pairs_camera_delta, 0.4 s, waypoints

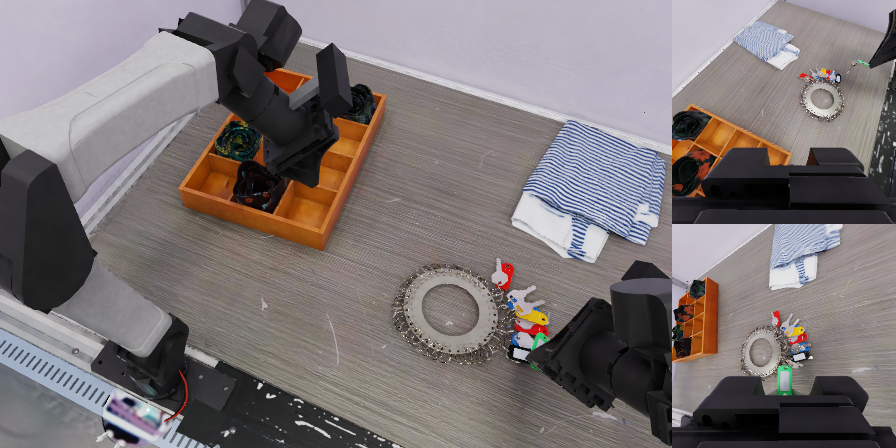R 248 170 630, -7 -6 100, 78 62 9, 18. L -37 -65 716, 62 42 67, 8 81 -58, 13. Camera 719, 1 -57 -82

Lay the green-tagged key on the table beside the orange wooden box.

R: position x=+0 y=+0 z=+0 rotation rx=+0.0 ry=+0.1 rz=+0.2 grip=-18 | L: position x=-16 y=+1 z=-6 rotation rx=-0.9 ry=+1.1 rz=-1.0 grip=+1
